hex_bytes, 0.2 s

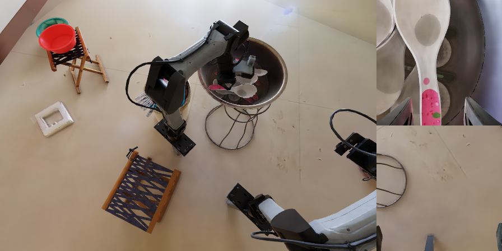R 488 501 91, 32 89 32, 72 -1 -69, 98. L 170 613 420, 32 94 -8, -14 -4 -99, 45. Camera 1169, 0 94 35, 100 0 0

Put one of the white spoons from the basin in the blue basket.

8008008008008008000007E280E9738237DF8148BE
